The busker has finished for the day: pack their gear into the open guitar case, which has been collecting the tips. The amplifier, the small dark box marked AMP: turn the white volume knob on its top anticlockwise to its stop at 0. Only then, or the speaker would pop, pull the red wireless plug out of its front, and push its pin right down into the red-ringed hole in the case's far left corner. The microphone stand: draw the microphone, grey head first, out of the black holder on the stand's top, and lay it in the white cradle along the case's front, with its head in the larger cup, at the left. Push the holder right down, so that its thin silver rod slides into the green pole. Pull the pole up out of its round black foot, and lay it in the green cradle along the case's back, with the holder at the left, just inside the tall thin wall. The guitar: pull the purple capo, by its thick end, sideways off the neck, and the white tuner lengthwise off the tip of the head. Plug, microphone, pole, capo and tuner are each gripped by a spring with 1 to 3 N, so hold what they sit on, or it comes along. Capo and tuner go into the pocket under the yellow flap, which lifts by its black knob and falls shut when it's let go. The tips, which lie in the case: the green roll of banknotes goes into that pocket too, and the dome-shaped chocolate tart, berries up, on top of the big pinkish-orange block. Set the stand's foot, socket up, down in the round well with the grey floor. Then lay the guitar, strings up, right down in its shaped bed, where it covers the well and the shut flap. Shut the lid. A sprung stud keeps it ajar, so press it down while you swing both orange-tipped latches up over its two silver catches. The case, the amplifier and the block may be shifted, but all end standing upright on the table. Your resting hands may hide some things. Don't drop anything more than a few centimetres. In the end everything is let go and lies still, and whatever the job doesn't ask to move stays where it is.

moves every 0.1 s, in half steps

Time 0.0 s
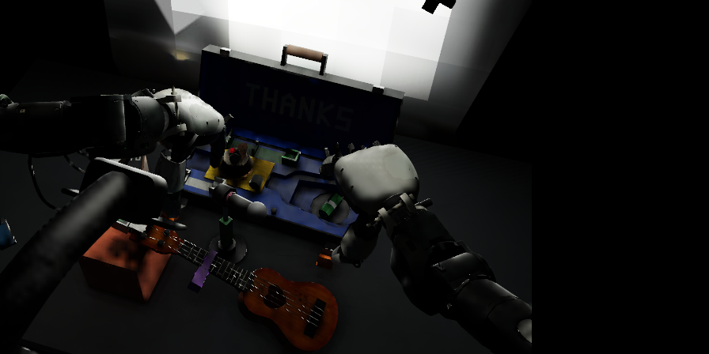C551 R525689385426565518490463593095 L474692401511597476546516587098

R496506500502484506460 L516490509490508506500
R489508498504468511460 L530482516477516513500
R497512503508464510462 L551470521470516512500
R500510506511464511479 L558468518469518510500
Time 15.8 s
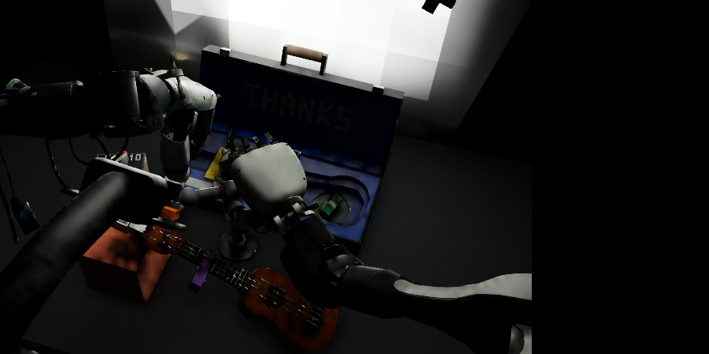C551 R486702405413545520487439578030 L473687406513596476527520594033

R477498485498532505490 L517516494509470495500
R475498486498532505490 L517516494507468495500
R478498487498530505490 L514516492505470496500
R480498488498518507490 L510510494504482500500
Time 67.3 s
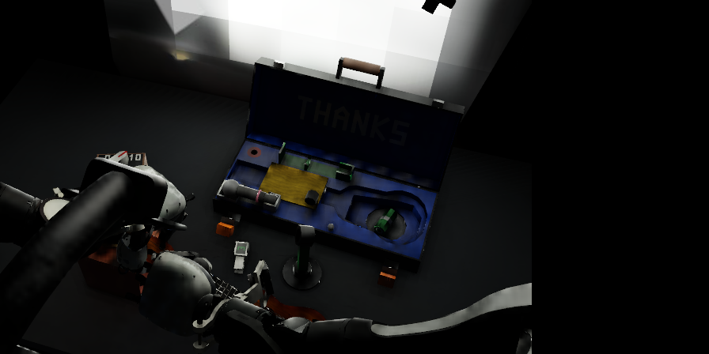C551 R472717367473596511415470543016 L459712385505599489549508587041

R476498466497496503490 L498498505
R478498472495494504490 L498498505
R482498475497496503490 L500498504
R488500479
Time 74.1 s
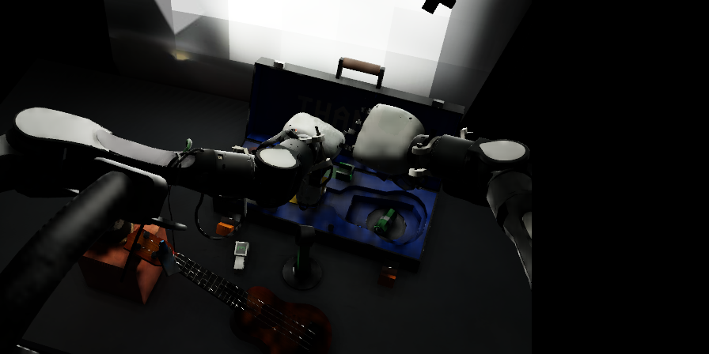C551 R548703417479598503423482561016 L521720420516599497534498594033

L503524497
L501532497
L501532497
L499520498500500500474
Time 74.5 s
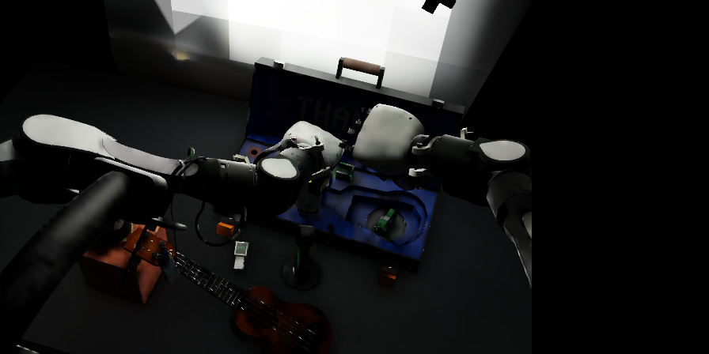C551 R548703417479598503423482561016 L521725420516599496534498594028

L499508498500500500474
L500500500500502500484
L502500499500502500493
L500500500500500500493
L502500499500500500493
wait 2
L493478503499500496490
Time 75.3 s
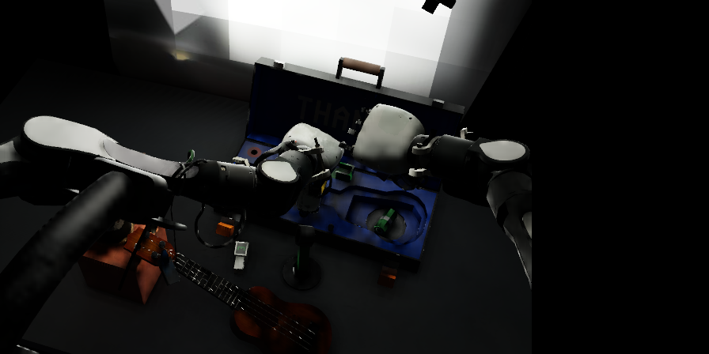C551 R548703417479598503423482561016 L521725420516599497534498594016

L485454506498500494490
L474440510496500491490
L465436514496500491490
R474514504500492494490 L455442517496500489490
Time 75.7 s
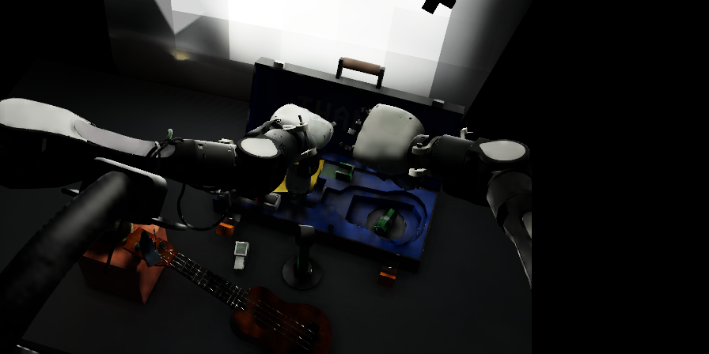C551 R548703417480598503422483561016 L516715422521598495534497594016

R445526508499486487490 L448446520496500489490
R449522507498488490490 L463468514497500493490
R438522507499484487490 L463476514498500494490
R435528510499482481490 L459478516497500493490
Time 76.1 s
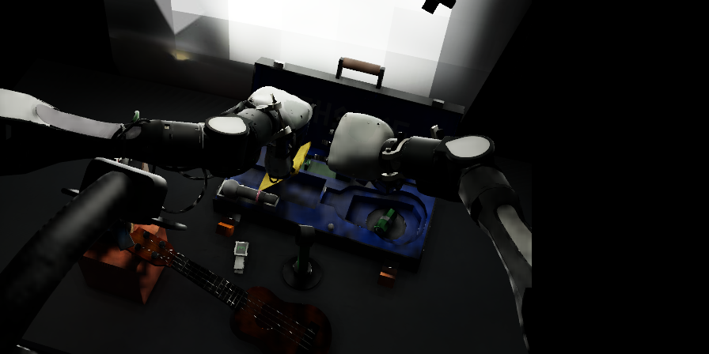C551 R539708418490600501416491554016 L509708424526596493534497594016

R439528513500484483490 L460478513495500491490
R427530515499478481490 L449484518495500491490
R425536516499474475490 L438488524496498491490
R444524511501482485490 L455492515497498493490
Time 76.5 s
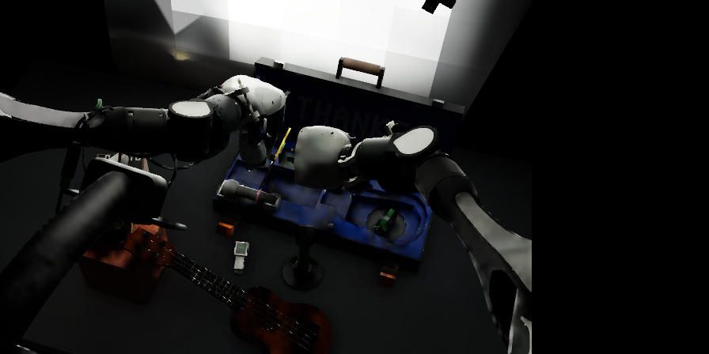C551 R528714420505600499409505541016 L500706428531595491534498594016

R452524508499488492490 L458502514498500494490
R466530507499492492490 L463506514
R469534508499494492490 L460508513499500496490
R467532502498494494490 L464508512
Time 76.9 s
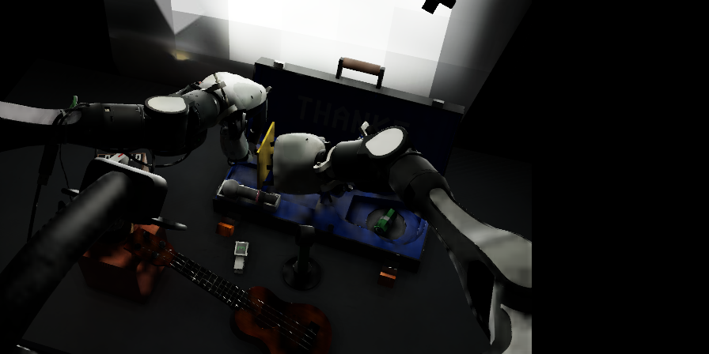C551 R521719422510599500407510537016 L494706430535593489534498594016

R477520500 L475506507
R490518502 L481506505499500498490
R496520501 L482508505
R500522500 L481510505
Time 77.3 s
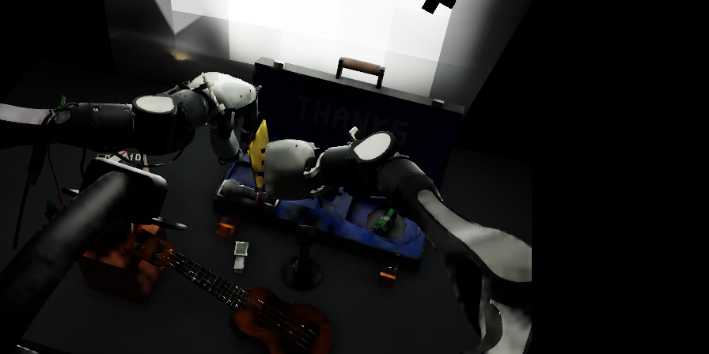C551 R519723422511599499407511535016 L491707431536592489534498594016

R500520500 L482508505500500500490
R496518500 L484508504
R496518500 L484508504499500498490
R496518500 L484508504
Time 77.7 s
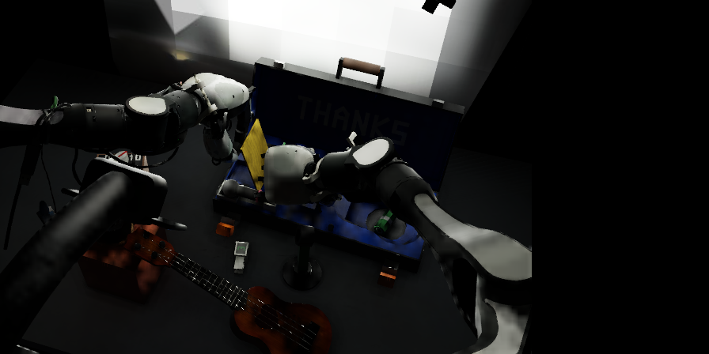C551 R519726422511599499407511535016 L489708432538592488534498594016

R498514501 L488506502
R500508500 L494504500
hold
hold
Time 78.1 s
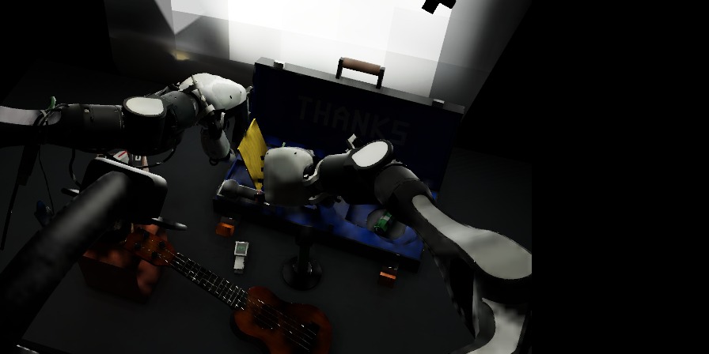C551 R519727422511599499407511536016 L488709432537592489534498594016

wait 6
R498504494
R498508490
R501506491
R500502494
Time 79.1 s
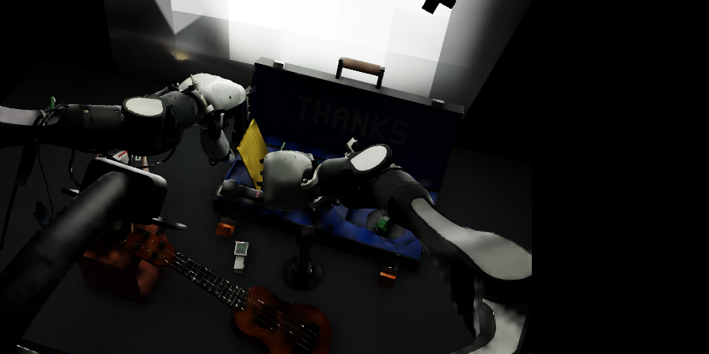C551 R518728422511599499407511536016 L488709432537592489534498594016

R501502497500500500514
R501500497500500500513
R501500497500500500510
R501500497500500500506
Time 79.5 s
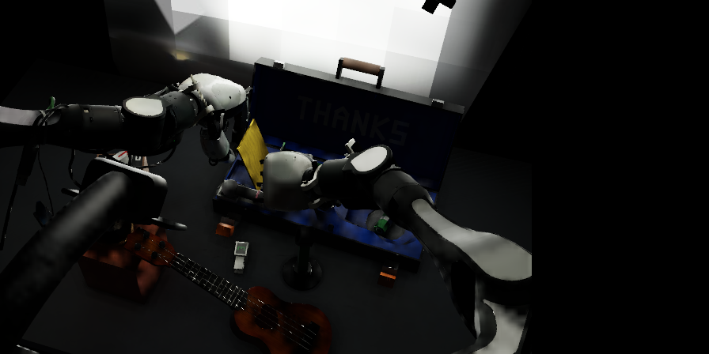C551 R518728421511599500407511536019 L488709432537592489534498594016

R502502499500500500505
R502500499500500500505
R500500500500500500505
R500500500500500500505
hold
R500482500
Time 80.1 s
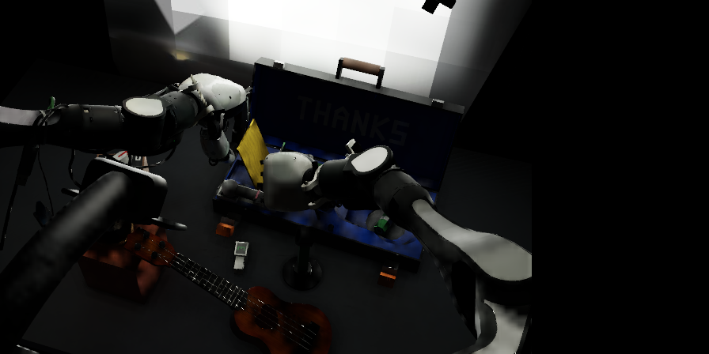C551 R519728421511599499407511536021 L488709432537592489534498594016

R500462500
R491444499502498499520
R485438495503498501520
R464446480499496503516
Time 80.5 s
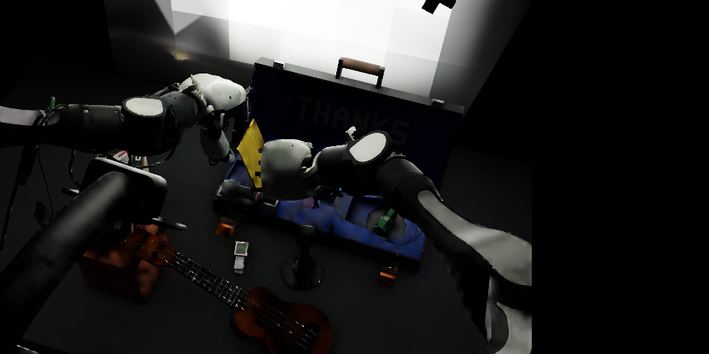C551 R518720421512599499407511536030 L488709432537592489534498594016

R447454469495494504510
R445462470496492506507
R440466467496490506506
R439468464493490505505
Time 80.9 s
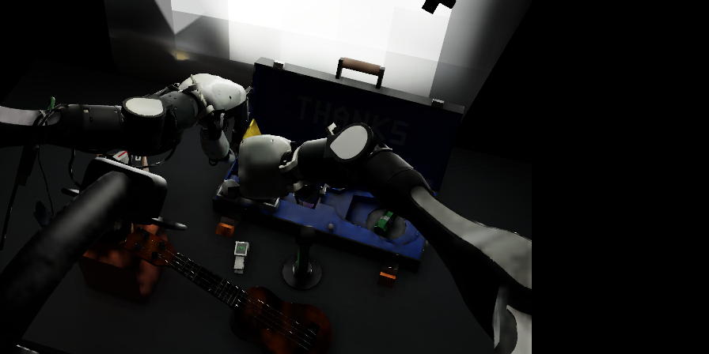C551 R507713414508599494406510532036 L488709432537592489534498594016

R443470464493490505505
R440472465494490507500
R436474462494490507500
R434474461494490507500
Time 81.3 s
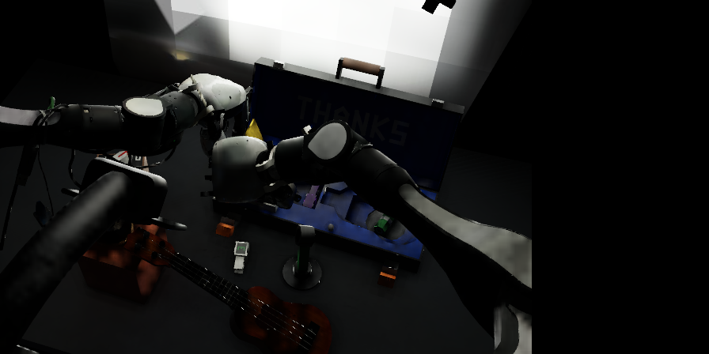C551 R497708407505599489404508528037 L488709432537592489534498594016

R435498461492488507500
R437522460488486509500
R454528464490490506500
R482544481490492506500
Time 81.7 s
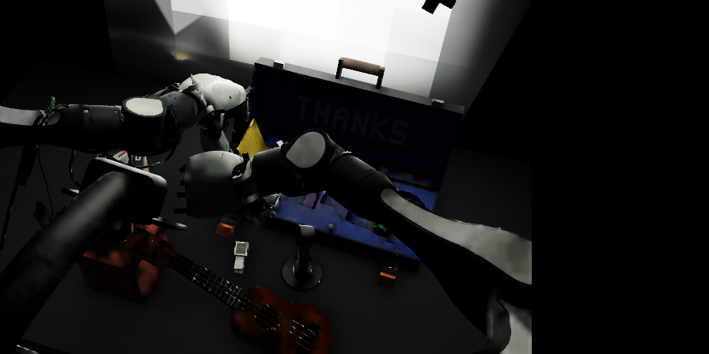C551 R488710401501599483402505521037 L488709432537592489534498594016

R500552496491492505500
R514556503491494504500
R514546503493496503500
R507526502
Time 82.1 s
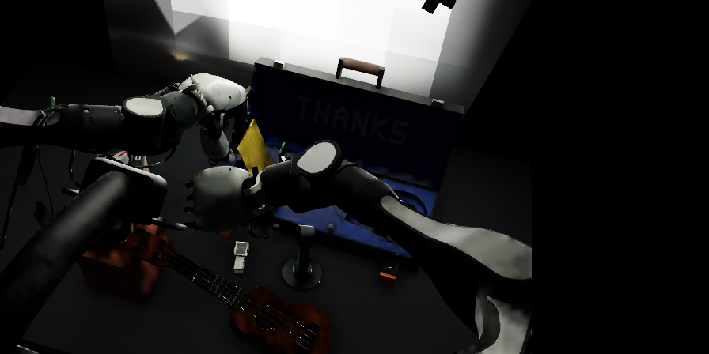C551 R489720400498598478401502516037 L488709432537592489534498594016

R500522500496498501500
R498522501
R500522500496498501500
R500520500
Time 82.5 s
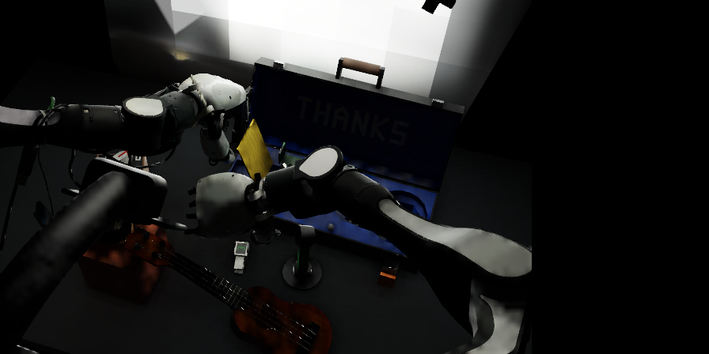C551 R489724400498597477401501515037 L488709432537592489534498594016

R501516502496498501500
R498516501
R498516501498498501500
R497514499499498503500
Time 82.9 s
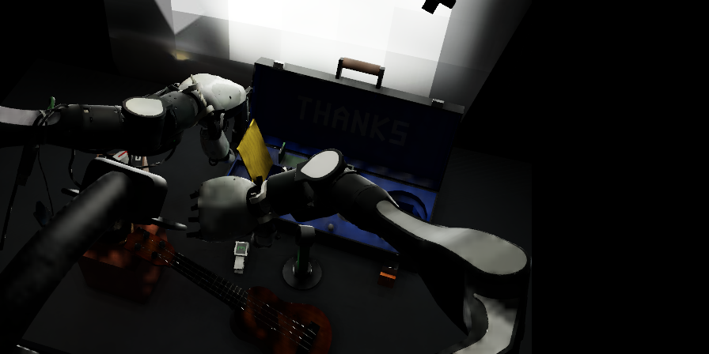C551 R489726400497597476401501514037 L488709432537592489534498594016

R497508499
hold
hold
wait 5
R501512502
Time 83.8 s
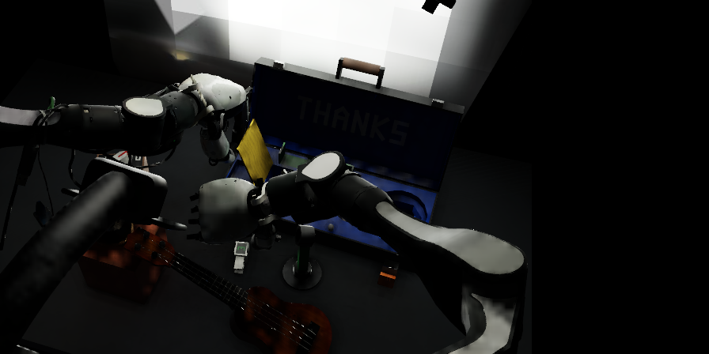C551 R489728400496597475401500513037 L488709432537592489534498594016

R501524502
R502534499
R501534497497498499500
R500532500
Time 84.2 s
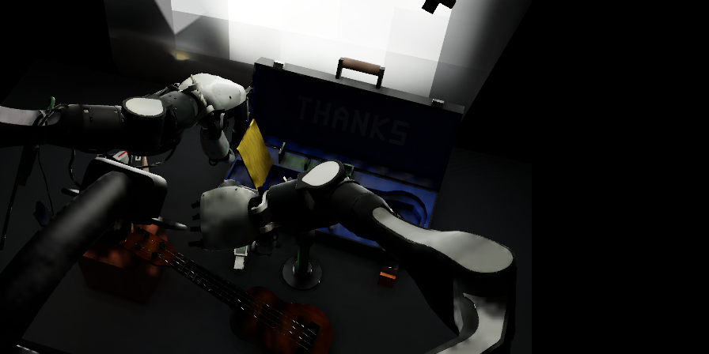C551 R489733400497597475401500512037 L488709432537592489534498594016

R500532500
R500520500
R499510498
R500502500500500500470
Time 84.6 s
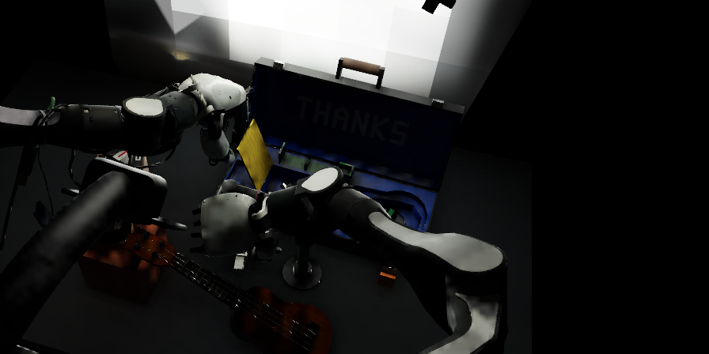C551 R489737400497597474401500512034 L488709432537592489534498594016

R500500500500500500470
R500500500500500500479
R500500500500500500491
R500500500500500500491
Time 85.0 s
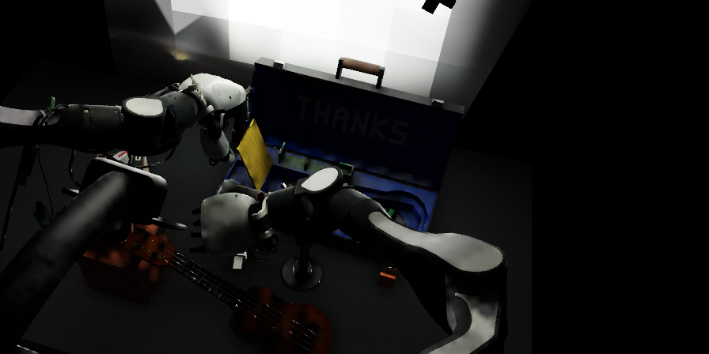C551 R489737400497597474401500512020 L488709432537592489534498594016

R500500500500500500491
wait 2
R503470503504502500490
R506440504507504502490
R506408515515506505490
R510392526522508507490
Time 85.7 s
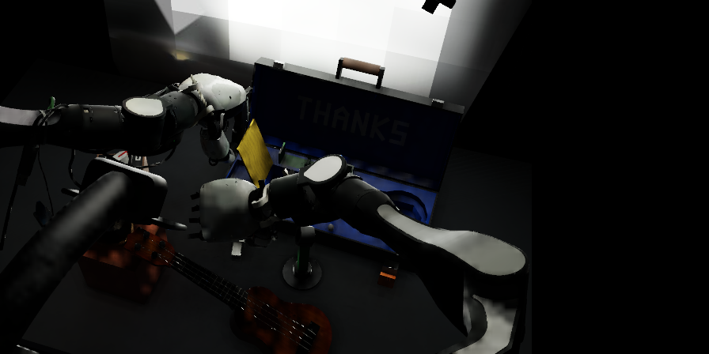C551 R489725402494598480401497514020 L488709432537592489534498594016

R518392536523510508490
R525394544521510509490
R536428555517508506490
R543458561515506505490
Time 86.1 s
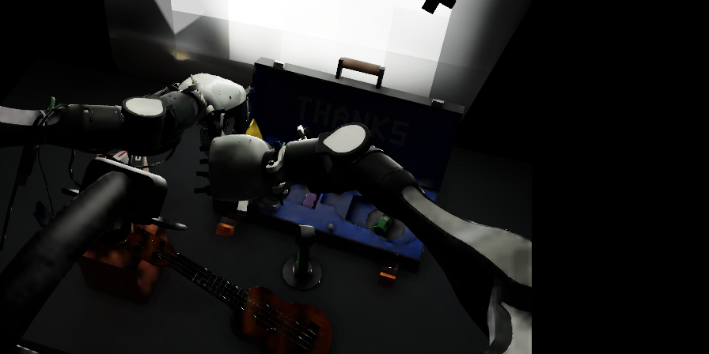C551 R493707411488599494402489518020 L488709432537592489534498594016

R548478563510506505490
R533488541505506502490
R527498543505504502490
R527506554510502503490
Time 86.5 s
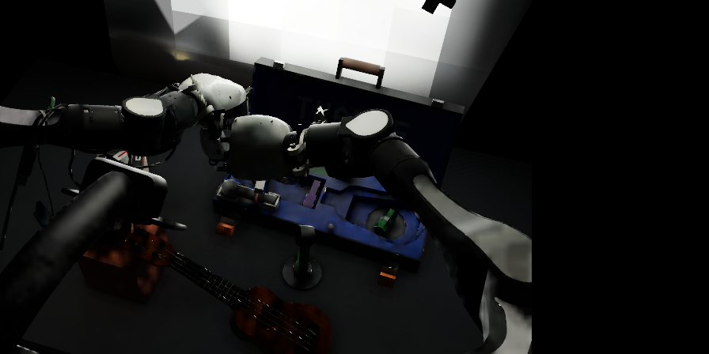C551 R499706418486599499403487520020 L488709432537592489534498594016

R533512562510504503490
R541532555507506502490
R542548548505506502490
R540556542505504502490
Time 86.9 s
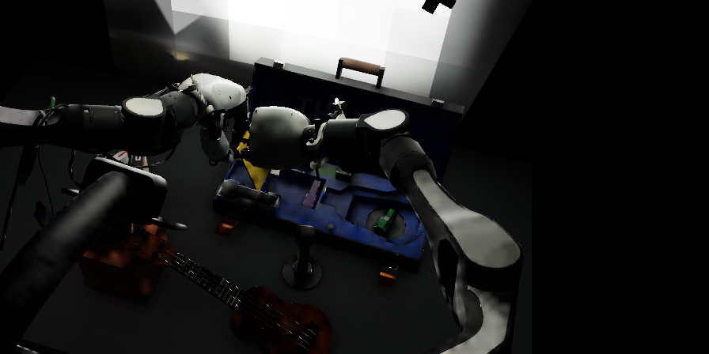C551 R506710429484598506404483521020 L488709432537592489534498594016

R528562528
R514560514503504501490
R506554504
R500544500
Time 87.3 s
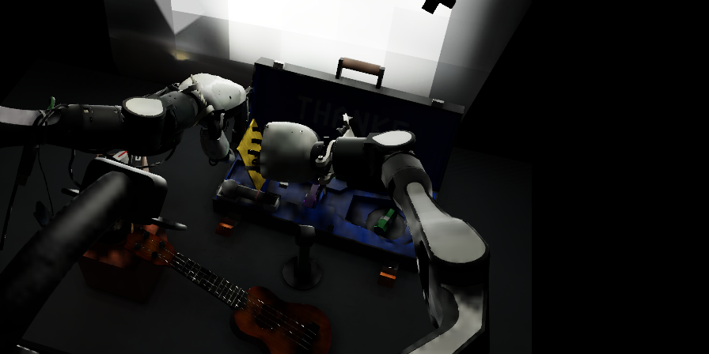C551 R510721433483598509404482522020 L488709432537592489534498594016

R501532502
R501524504
R499520503
R496518501
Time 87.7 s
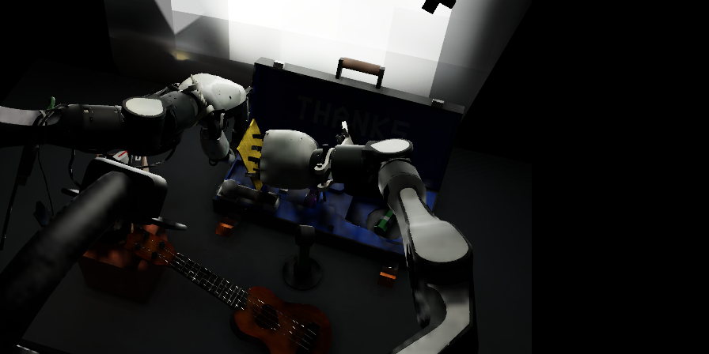C551 R510726433483598509404482522020 L488709432537592489534498594016

R497520499
R497518499
R498516501
R498514501
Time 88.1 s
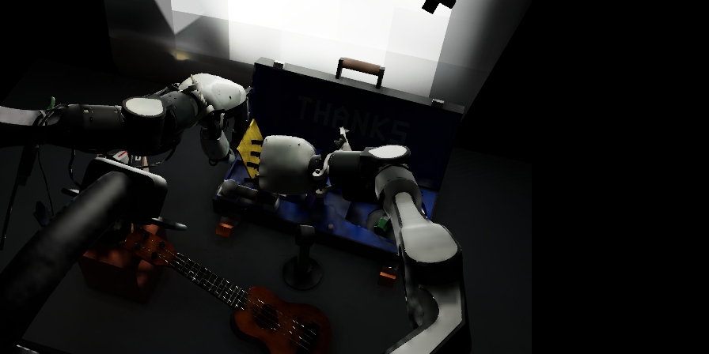C551 R509729433483598509404482522020 L488709432537592489534498594016

R498508501
R500504500
hold
hold
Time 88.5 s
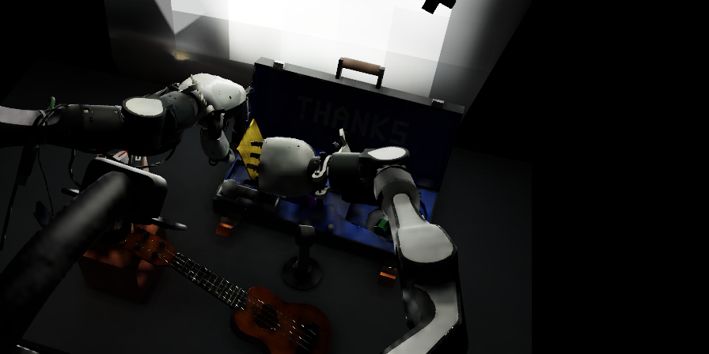C551 R509730433483598509404482522020 L488709432537592489534498594016

hold
hold
R500504500503500501490
R501508502
R500508500500500500514
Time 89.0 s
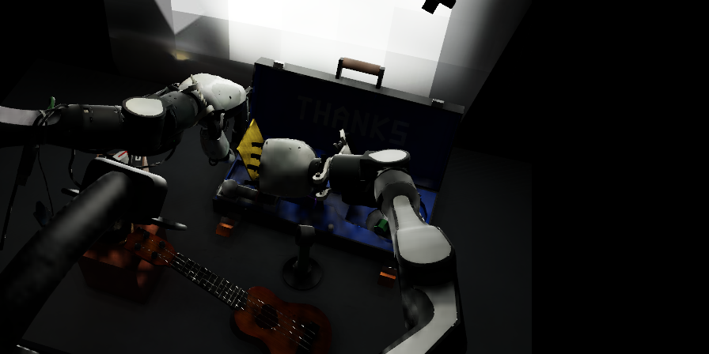C551 R509730434483598510404481522020 L488709432537592489534498594016

R500504500500500500512
R500500500500500500509
R502502499500500500505
R502502499500500500505
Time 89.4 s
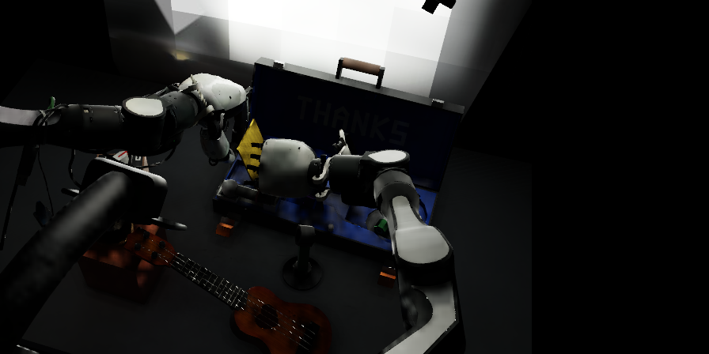C551 R509731434483598510404481522023 L488709432537592489534498594016

hold
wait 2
R506482500
R511462500499502498500
R524448495499502498512
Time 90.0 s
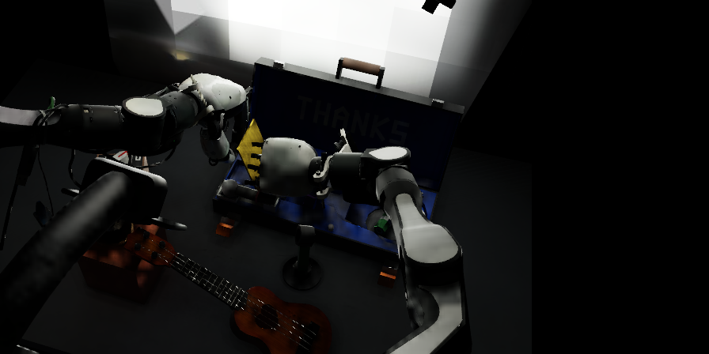C551 R510728433484598509404482522024 L488709432537592489534498594016

R534438493503502501512
R556460485491510499510
R572480476481520496508
R579492476479524495506
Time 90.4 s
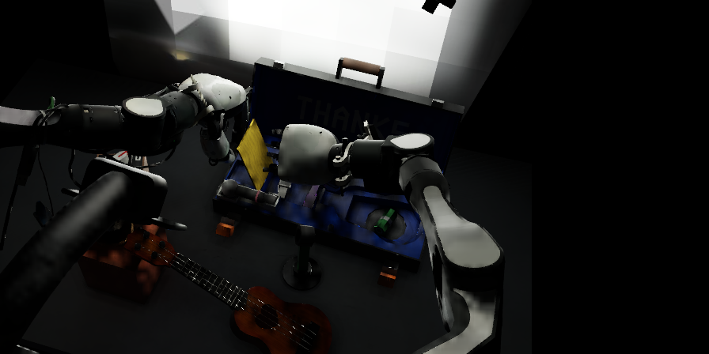C551 R520722429485599501406485532031 L488709432537592489534498594016

R579494476479524495505
R557492487486516497505
R557494487489514498500
R566498481487516499500
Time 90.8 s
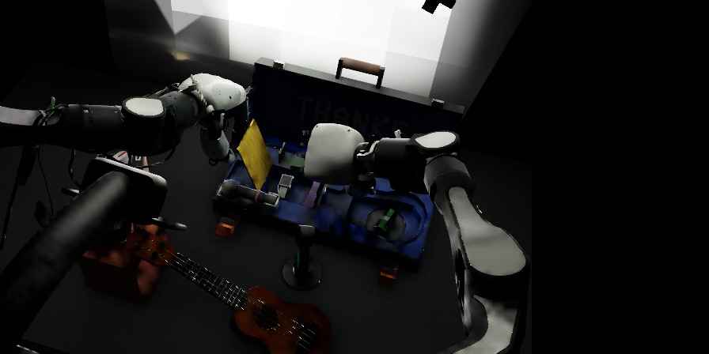C551 R531722425486599491411491544032 L488709432537592489534498594016

R569500478484516498500
R575500478488516496500
R571502479490512497500
R559502481490510497500
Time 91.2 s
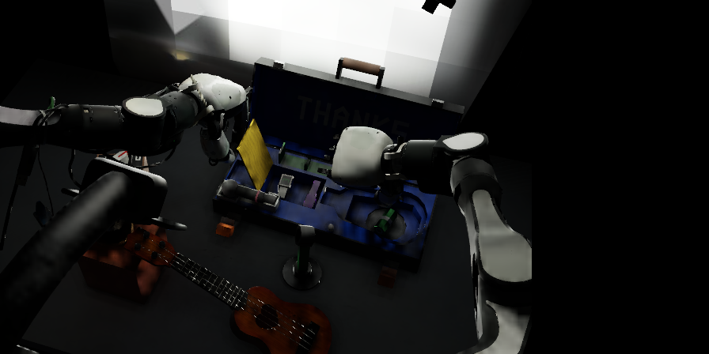C551 R543723421486598483415497553032 L488709432537592489534498594016

R550504485493508498500
R537502490496506500500
R527508492
R521510494
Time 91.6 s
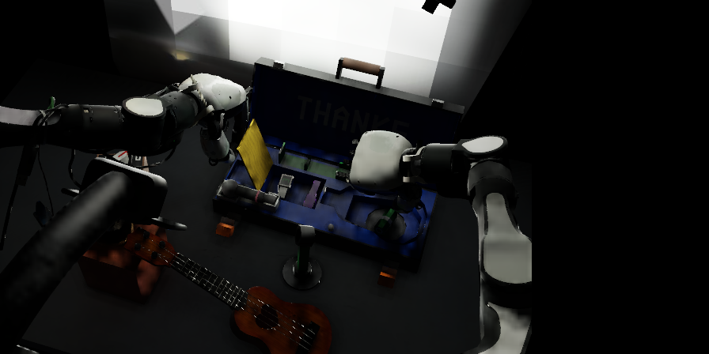C551 R550724419486597481417499556032 L488709432537592489534498594016

R517512494
R513510495498502501500
R509510496
R507508497
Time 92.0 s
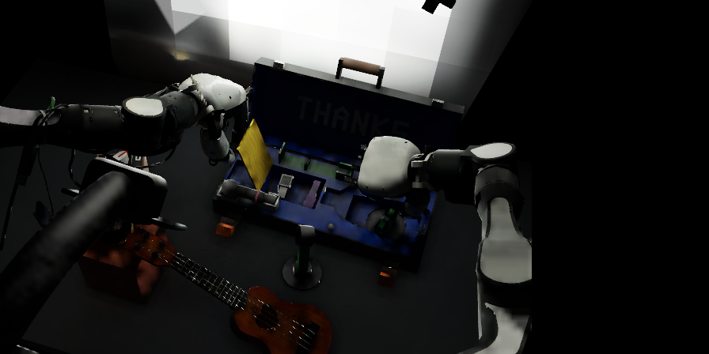C551 R553726418486597480418500557032 L488709432537592489534498594016

R509508496
R506506498
R502504499
hold
